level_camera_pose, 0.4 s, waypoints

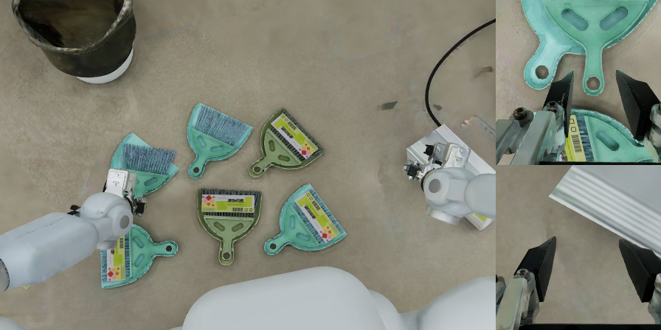R 410 1314 331, 12 92 38, 94 2 -34, 56. L -283 1382 272, -4 95 32, 98 10 -17, 35. Camera 1473, 0 97 25, 100 0 0
R602828333512592538594502466056 L429845318496595532598510483035

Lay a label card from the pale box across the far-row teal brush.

R630827323527588538583498445056 L429845318496595532598510483036
